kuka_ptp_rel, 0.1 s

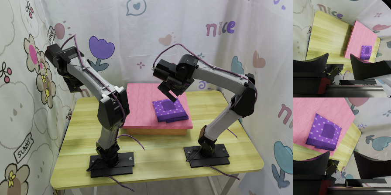R joints 62 70 81 -84 42 16, 182 -114 262, 69 -13 -72, 42 -73 54, 86. L joints 44 71 92 -83 36 18, 218 312 303, 68 -16 -72, 15 -93 35, 80. Camera -524 125 841, 76 -8 -65, -11 -99 0

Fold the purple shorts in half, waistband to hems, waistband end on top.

R: PTP_REL {A1 -4.16, A2 -1.09, A3 0.61, A4 2.98, A5 -3.47, A6 1.35}
R: GRIP(86.6)
L: GRIP(80.4)
